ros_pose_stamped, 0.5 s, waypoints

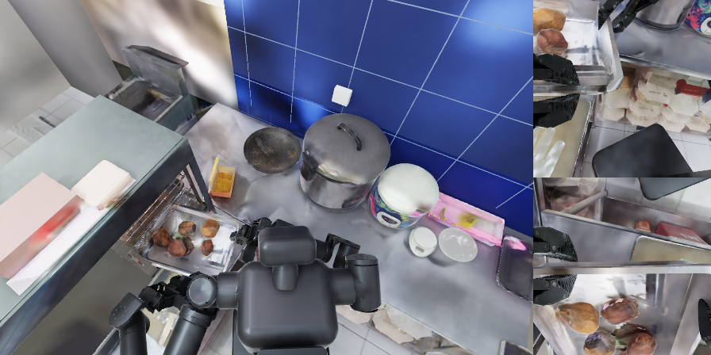R 293 198 192, 17 54 -83, 26 79 56, 15. L 122 319 205, 41 -50 -76, -77 26 -59, 12. Camera -171 39 1419, 55 0 -84, -3 -100 -2
right_pose: {position: {x: 0.2935, y: 0.1976, z: 0.1921}, orientation: {x: 0.149, y: 0.944, z: 0.292, w: 0.042}}
right_gripper: {position: 0.0149}
left_pose: {position: {x: 0.1216, y: 0.3195, z: 0.2050}, orientation: {x: -0.502, y: 0.793, z: -0.343, w: 0.041}}
left_gripper: {position: 0.0120}

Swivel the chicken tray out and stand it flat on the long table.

right_pose: {position: {x: 0.2945, y: 0.1975, z: 0.1927}, orientation: {x: 0.147, y: 0.943, z: 0.293, w: 0.046}}
right_gripper: {position: 0.0000}
left_pose: {position: {x: 0.1218, y: 0.3193, z: 0.2068}, orientation: {x: -0.502, y: 0.792, z: -0.345, w: 0.041}}
left_gripper: {position: 0.0334}
